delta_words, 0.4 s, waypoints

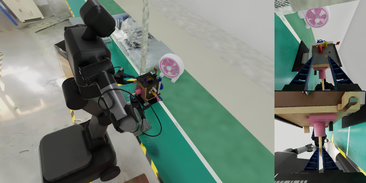R -35 956 858, -27 0 96, -1 100 0, 8. L -17 947 1031, 100 1 -3, 1 -99 -11, 49. Camera 1081, 1 73 69, 100 -1 0

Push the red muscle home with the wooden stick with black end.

R right 0 tipright 1 close 8 L right 38 down 6 tipnear 6 ccw 2 open 1
